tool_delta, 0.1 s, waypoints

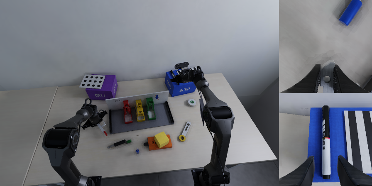R 245 706 669, -15 77 62, 97 0 23, 32. L -301 829 409, -12 98 13, 76 1 65, 18. Camera 874, -2 79 62, 100 3 0

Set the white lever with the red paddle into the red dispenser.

R503492479495506506501 L497517480499499500482
